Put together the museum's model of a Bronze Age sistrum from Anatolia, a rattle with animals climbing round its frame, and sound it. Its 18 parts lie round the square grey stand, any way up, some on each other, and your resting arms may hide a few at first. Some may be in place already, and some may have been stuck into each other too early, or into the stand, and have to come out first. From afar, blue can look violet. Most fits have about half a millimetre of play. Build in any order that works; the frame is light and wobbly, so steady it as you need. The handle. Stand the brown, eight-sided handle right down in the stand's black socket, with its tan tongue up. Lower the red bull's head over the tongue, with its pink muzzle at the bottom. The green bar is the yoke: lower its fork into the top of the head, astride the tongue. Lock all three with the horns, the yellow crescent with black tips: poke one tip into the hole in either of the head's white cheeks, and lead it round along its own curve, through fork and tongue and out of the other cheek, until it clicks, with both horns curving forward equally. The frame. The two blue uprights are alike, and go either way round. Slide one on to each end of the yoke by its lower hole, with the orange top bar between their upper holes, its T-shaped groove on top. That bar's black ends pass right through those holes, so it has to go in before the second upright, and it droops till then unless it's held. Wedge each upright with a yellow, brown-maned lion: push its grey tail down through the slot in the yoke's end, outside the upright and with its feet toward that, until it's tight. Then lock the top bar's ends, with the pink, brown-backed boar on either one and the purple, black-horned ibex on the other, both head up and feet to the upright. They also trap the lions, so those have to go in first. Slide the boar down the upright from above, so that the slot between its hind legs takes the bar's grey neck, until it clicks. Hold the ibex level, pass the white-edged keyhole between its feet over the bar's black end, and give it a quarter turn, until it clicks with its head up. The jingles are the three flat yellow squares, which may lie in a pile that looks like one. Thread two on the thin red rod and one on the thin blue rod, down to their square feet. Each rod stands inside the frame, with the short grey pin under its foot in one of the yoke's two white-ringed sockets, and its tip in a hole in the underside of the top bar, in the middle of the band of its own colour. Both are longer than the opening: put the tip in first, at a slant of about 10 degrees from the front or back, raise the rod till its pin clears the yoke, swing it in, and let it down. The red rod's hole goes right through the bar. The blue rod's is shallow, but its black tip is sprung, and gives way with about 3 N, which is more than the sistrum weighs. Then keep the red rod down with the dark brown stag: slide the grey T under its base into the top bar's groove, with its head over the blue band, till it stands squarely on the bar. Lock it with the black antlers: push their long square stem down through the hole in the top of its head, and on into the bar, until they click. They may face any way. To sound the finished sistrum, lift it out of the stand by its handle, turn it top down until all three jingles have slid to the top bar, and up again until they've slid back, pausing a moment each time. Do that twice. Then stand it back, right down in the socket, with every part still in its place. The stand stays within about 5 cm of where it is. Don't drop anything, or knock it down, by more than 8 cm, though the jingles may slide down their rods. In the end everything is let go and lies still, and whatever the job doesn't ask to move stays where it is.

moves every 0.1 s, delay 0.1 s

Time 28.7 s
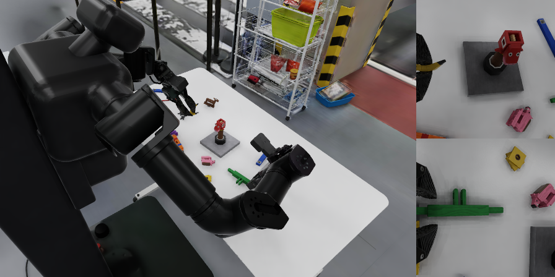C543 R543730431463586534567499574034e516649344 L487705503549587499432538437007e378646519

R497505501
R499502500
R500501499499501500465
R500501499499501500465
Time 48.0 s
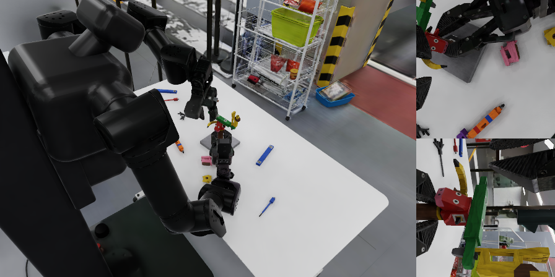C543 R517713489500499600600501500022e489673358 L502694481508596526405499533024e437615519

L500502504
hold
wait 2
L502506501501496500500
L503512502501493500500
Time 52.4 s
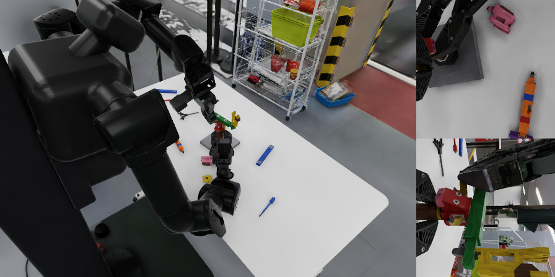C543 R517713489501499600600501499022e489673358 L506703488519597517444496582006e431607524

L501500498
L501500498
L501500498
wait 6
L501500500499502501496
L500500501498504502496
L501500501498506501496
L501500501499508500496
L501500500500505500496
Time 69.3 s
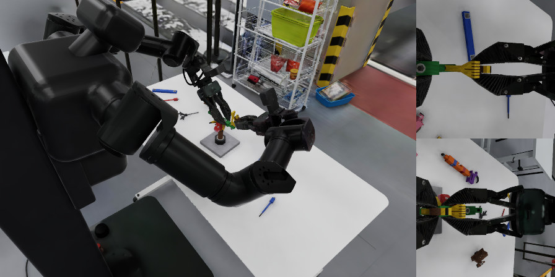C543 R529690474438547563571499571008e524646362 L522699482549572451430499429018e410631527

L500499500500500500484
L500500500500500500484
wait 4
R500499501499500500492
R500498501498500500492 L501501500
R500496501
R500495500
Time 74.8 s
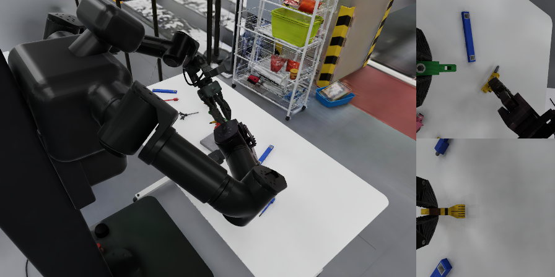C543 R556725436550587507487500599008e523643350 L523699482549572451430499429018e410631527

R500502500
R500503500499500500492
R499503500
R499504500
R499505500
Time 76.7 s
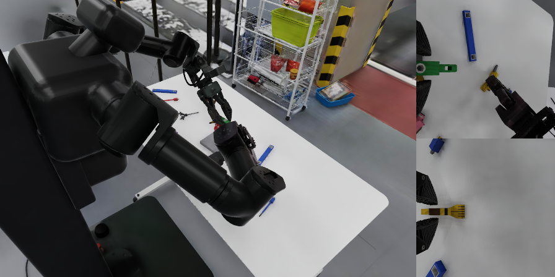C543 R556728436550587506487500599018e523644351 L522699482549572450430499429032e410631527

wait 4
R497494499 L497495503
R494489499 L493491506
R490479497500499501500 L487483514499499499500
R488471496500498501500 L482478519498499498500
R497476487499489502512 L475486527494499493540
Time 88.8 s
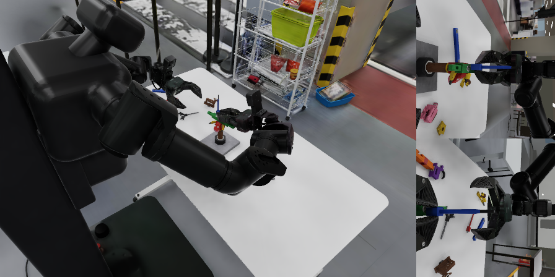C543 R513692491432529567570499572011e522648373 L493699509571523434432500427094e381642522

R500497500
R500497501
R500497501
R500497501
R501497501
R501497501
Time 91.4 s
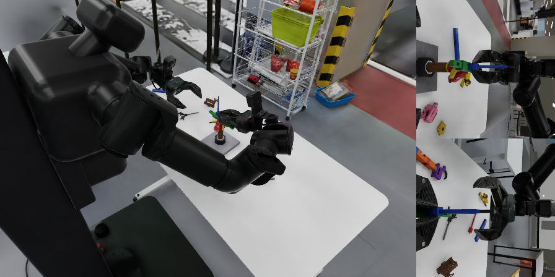C543 R513694491431529566569499572012e522648375 L493699509571523434432500427094e381642522

hold
R500501500500499500514 L494501504505502498460
R500501500500499500512 L488503508509504497460
R501500500499500500510 L476507520518509495460
L466509529525513492460
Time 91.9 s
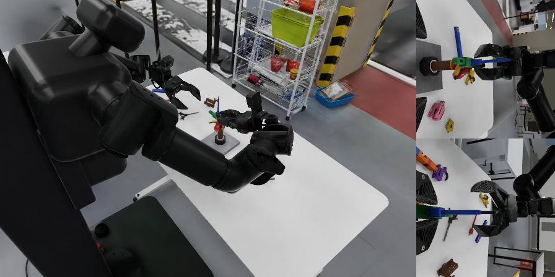C543 R513695491430529566569500573020e522648376 L489700510568527432428509431065e381641522

R501498501 L458511541535516489473
L452515546541519488483
R505498496 L459512546538517488492
R509496492 L469510541534514489500
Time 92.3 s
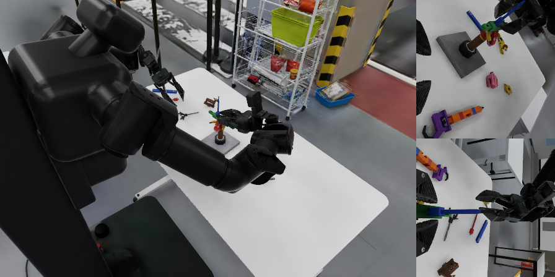C543 R513694491430529565568500573022e522648375 L470706524556552436419549468033e382639524

R519493481501502500500 L479506531527512491500
R527490474 L484502527522510492500e499498501
R528500460501510501540 L488501525521509492500e492499499
R526509453502517502540 L491501522520509491500
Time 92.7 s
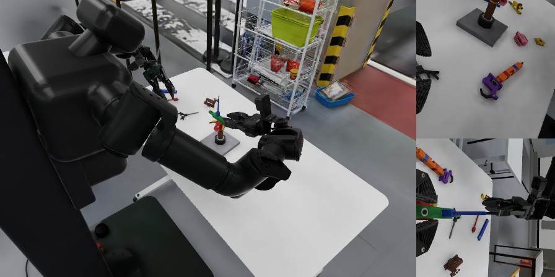C543 R521692482433528569571499570027e523647367 L460711536552569449423563507031e383637525

R520518446502518502540 L491500522522511491500
R516516452503517502540e480503444 L490501523525512491500
R509512465502512502532e483504462 L489503524529514489500e456484494
R507507478501508502521 L488506524532517489500e451475493
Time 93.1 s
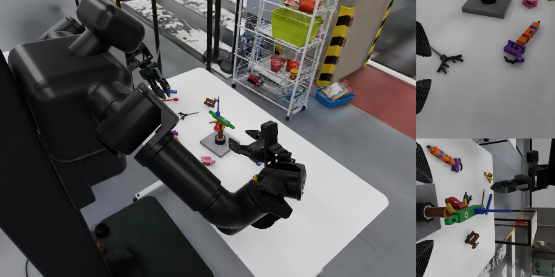C543 R530698463451524584586499550078e519647345 L456713546555576466436565541030e374636523

R503500492501504501509 L485512519533519492500
R501500497 L489513515532518492500
L491514514532518492500
L493515512532518492500
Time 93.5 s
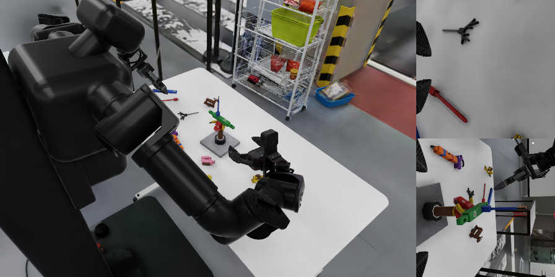C543 R531699459455523586589500546094e516647340 L453716558562578492460541582030e357626520

L496515510529516493500
L497515509526515494500
L499510507518510495500
L498509504511506497500
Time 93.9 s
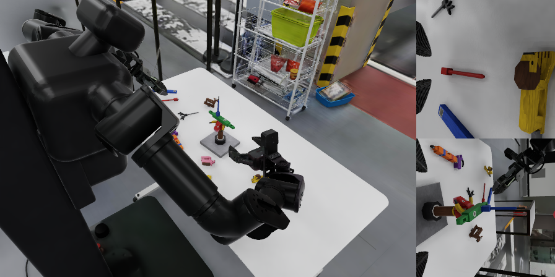C543 R531699459456523587589500546094e516647340 L453720564571570508483506598030e352623518

L499504503505503498500
hold
L501499501
L501499501
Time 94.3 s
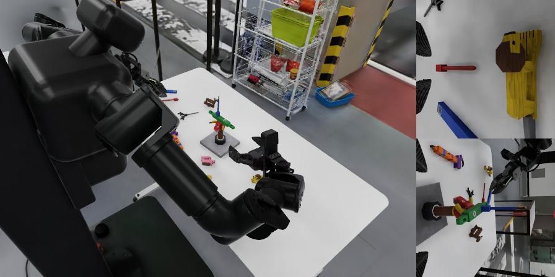C543 R531699459456523587589500546094e516647340 L453722565573568510487500599030e351626516

hold
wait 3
L505505501
L510510501
L517515502
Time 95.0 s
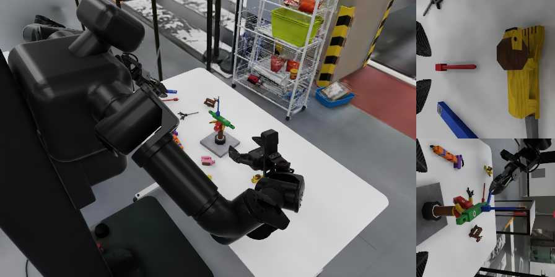C543 R531699459456523587589500546094e516647340 L454723565573568510488499599030e352628516

L521517504
L518513503
L514508503
L509506503
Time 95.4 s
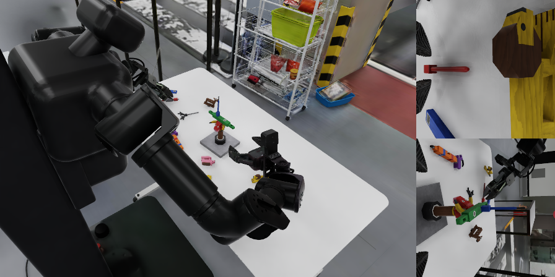C543 R531699459456523587589500546094e516647340 L460729566573568510487500599030e357638514

L507506501
L503504501
hold
L499500501500499501470
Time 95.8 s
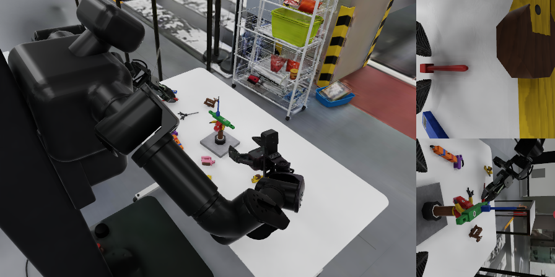C543 R531699459456523587589500546094e516647340 L463731566573567510487500599030e359641514

L499500500500499501470
L500500499500500500480
L499500500500500500490
L499500500500500500490
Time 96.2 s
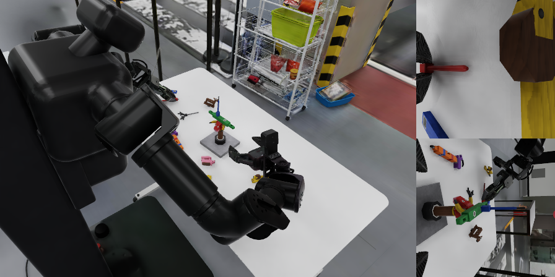C543 R531699459456523587589500546094e516647340 L463731566573568510487500599011e359641514

L499500500500500500490
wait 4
L497496500
L493491499
L495480500
L498472499
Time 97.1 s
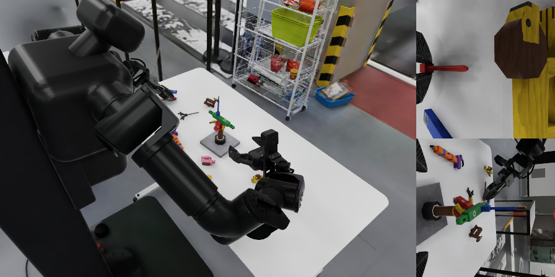C543 R531699459456523587589500546094e516647340 L461729566573568510486500599011e357638514

L500475500
L500483499
L500492499
L501497500
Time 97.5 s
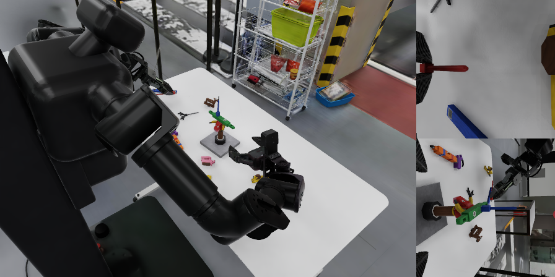C543 R531699459456523587589500546094e516647340 L460721566573568510487500599011e354631516

hold
hold
L503494495500497502490
L506489490499495503490
L513477478498491506490
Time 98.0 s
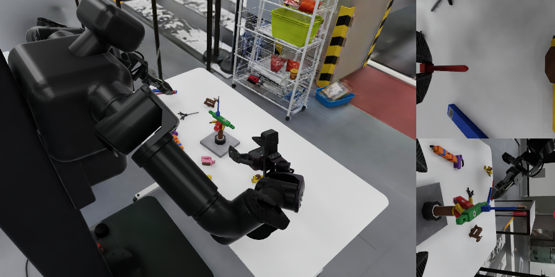C543 R531699459456523587589500546094e516647340 L461719565571569512483500599011e354629517

L516470469498485509490
L522462461497485508490
L523462461496485508490
L524461465497486506490
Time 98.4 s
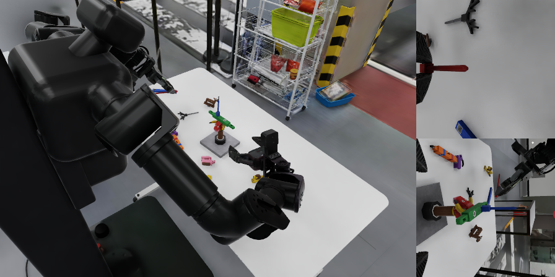C543 R531699459456523587589500546094e516647340 L464710553555580524460500592011e355625519

L525462466497487504490
L521467466495487504490
L521468465494488503490
L520467459493486503490
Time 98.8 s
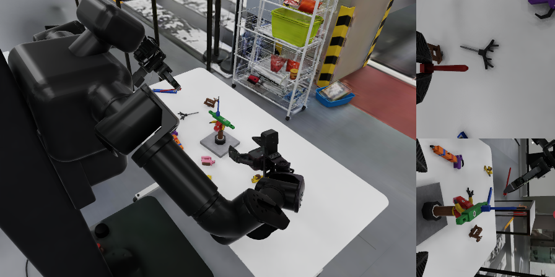C543 R531699459456523587589500546094e516647340 L471696539541586529441501581011e366637520

L520465452491484503490
L519466446489485500490
L519466443488486498490
L514470439485487494490e520512496
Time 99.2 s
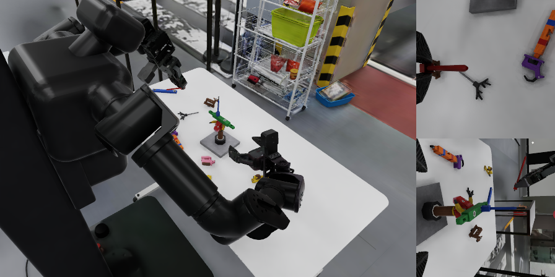C543 R531699459456523587589500546094e516647340 L477683520530592526423508563011e378646519

L513472437484488490490e510509495
L508477438482488487490
L508480434479488483490
L514486443474483487490e502525477
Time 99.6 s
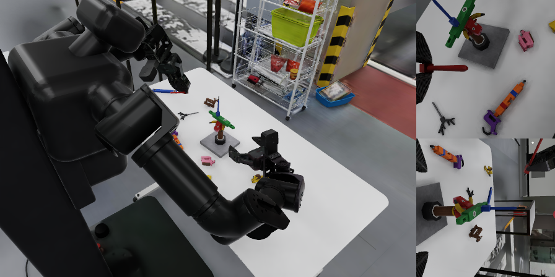C543 R531699459456523587589500546094e516647340 L481672495541591509415534541011e384653514

L522489451469480491490e515524478
L530494468469480496490
L533498479470481501490
L537501493470480505490e540509489
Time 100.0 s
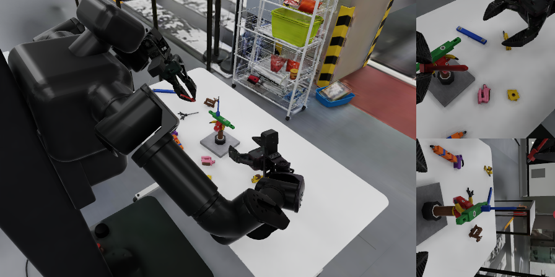C543 R531699459456523587589500546094e516647340 L491669479551585485414551496011e390663504

L540501498471481506490e540500497
L541503507472482509490
L542504509471483510490
L540503513473483510490
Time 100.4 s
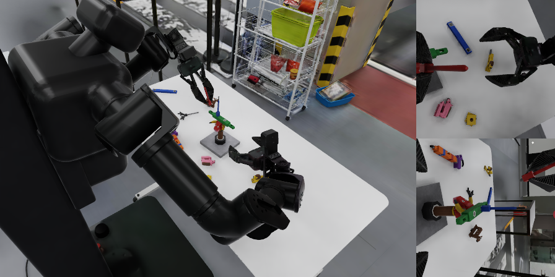C543 R531699459456523587589500546094e516647340 L506671478548579463416529454011e406665500

L537503514476485510490e532487505
L526502511483490507490e520485512
L517501510491493504490
L508500504496497502490
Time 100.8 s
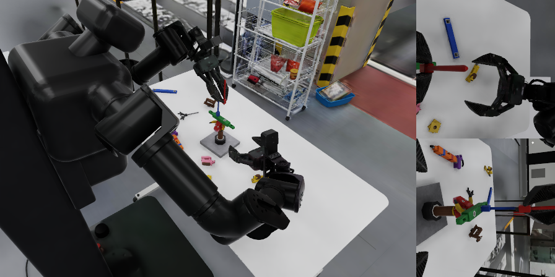C543 R531699459456523587589500546094e516647340 L519672483547572449425502434011e418662500

L503499501e502497504
L501498500
hold
hold
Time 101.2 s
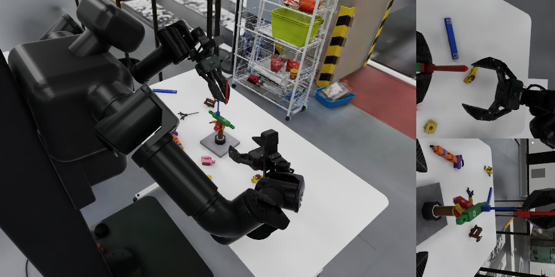C543 R531699459456523587589500546094e516647340 L520672483547571448426500433011e419661500

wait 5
L500502501500498500490
L500504502500497499490
L499514500
L499521500e487501506
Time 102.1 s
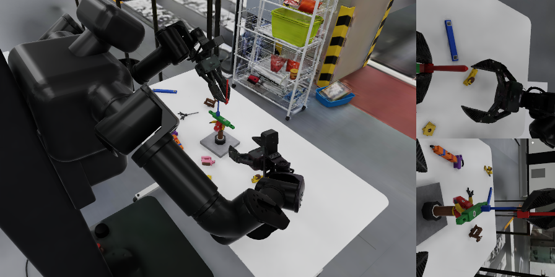C543 R531699459456523587589500546094e516647340 L520673483549571449427501431011e418661500

L499525500e486500508
L497525503
L498518500
L498516500
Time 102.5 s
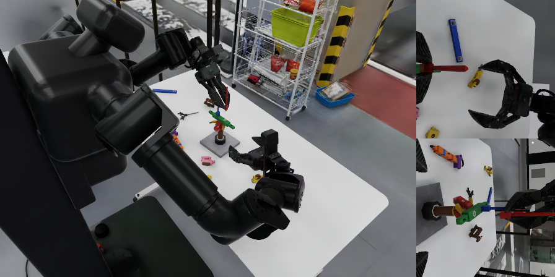C543 R531699459456523587589500546094e516647340 L520681483550571449428501431011e414662501

L499515500
L499515500e495500502
L499511501e496499503
L498509502
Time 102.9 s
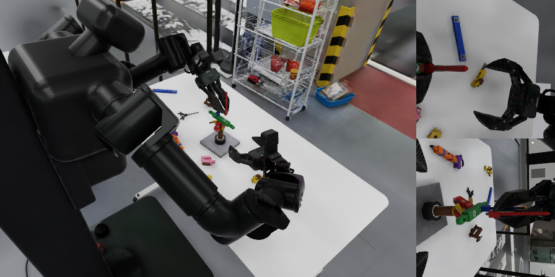C543 R531699459456523587589500546094e516647340 L520686483549570449428501431011e412663500

L499507500
L499508500
L499508500
L499508500
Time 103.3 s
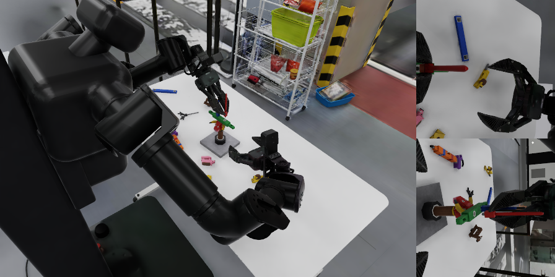C543 R531699459456523587589500546094e516647340 L520688483549571449428501431011e411664500

L499508500
L499505500
L500503500
hold
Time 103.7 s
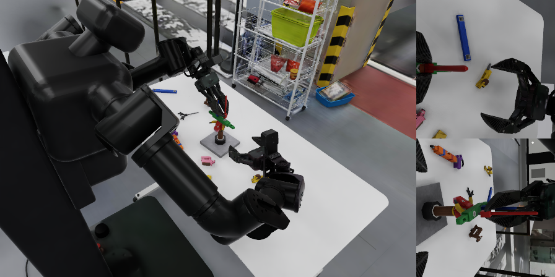C543 R531699459456523587589500546094e516647340 L520690484549571449428501431011e410664500

hold
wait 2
L500503500
L500504500
L499505499
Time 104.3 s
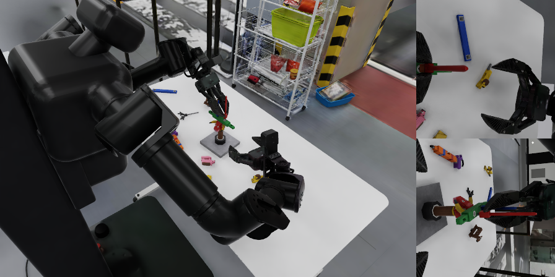C543 R531699459456523587589500546094e516647340 L520691484549571449427501431011e410664500

L499505499
L500504500
L500504500
L500505500
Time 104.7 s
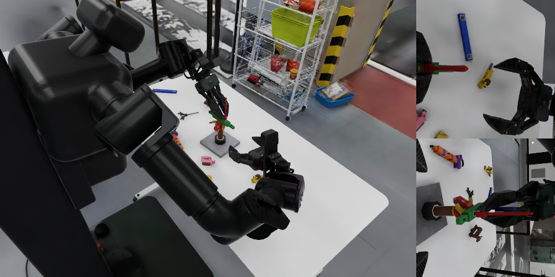C543 R531699459456523587589500546094e516647340 L520693483549571449427501431011e410665499

L499506500
L499505500
L499502500
hold
